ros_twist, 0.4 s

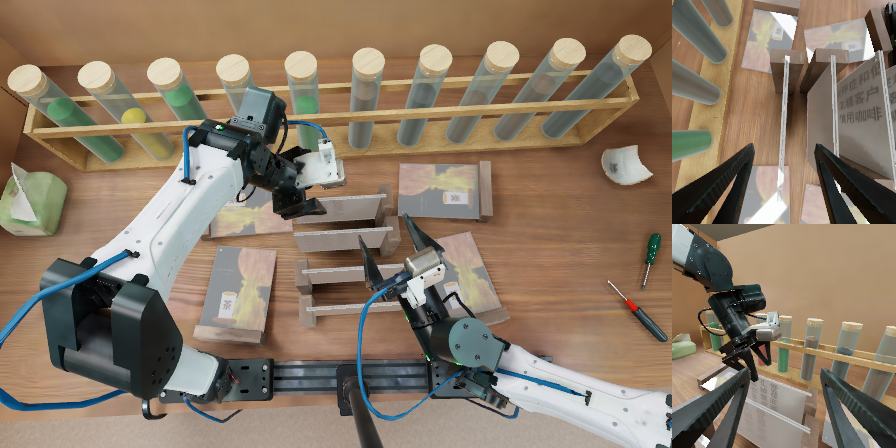R 219 -51 247, 90 42 12, 42 -91 6, 73. L 319 54 162, 4 -56 -83, -100 -9 2, 61. Camera 62 27 786, 31 -1 -95, -2 -100 0

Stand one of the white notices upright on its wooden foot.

right_twist: {linear: {x: 0.000, y: 0.000, z: -0.001}, angular: {x: 0.01, y: 0.00, z: 0.00}}
right_gripper: {position: 0.073}
left_twist: {linear: {x: -0.001, y: -0.016, z: -0.026}, angular: {x: -0.01, y: 0.02, z: 0.00}}
left_gripper: {position: 0.060}
